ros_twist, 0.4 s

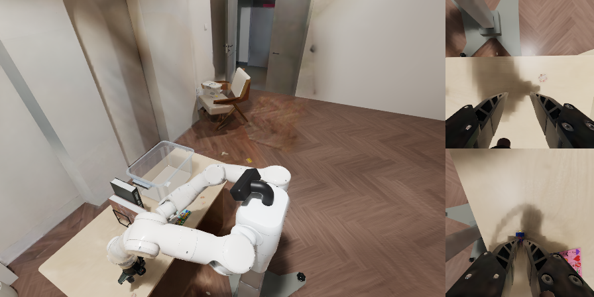R 435 102 18, 1 0 -100, 99 -15 1, 13. L 420 361 72, 0 0 -100, -8 100 0, 39. Camera -158 501 1169, 43 -67 -61, -84 -54 0

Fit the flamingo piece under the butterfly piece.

right_twist: {linear: {x: 0.004, y: -0.040, z: 0.061}, angular: {x: 0.00, y: 0.00, z: 0.72}}
right_gripper: {position: 0.010}
left_twist: {linear: {x: 0.000, y: 0.000, z: 0.000}, angular: {x: 0.00, y: 0.00, z: 0.00}}
left_gripper: {position: 0.040}
